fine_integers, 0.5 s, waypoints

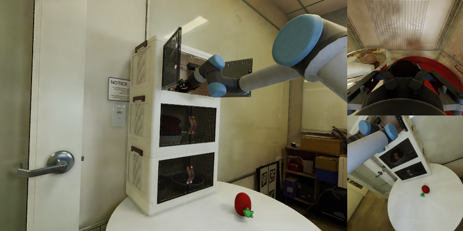R 964 -23 612, 92 3 -39, 4 -100 1, 66. Camera 148 578 471, 83 -56 -1, -56 -83 4
96448,-2281,61241,-26030,-559,-17292,6572

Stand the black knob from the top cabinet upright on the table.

75416,682,68488,-21803,144,-22800,2553
